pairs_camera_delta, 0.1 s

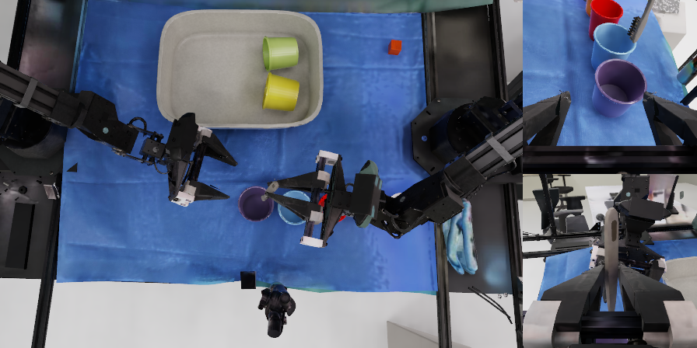R 20 26 658, -98 -20 5, 21 -96 21, 10. L -67 10 798, 86 35 37, -18 89 -42, 68. Camera 896, 0 -21 -98

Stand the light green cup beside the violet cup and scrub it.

R: position x=+1 y=+3 z=+2 rotation rx=+0.8 ry=+0.5 rz=-0.3 grip=-10 | L: position x=+32 y=-54 z=-26 rotation rx=-17.7 ry=-10.6 rz=-14.6 grip=+1
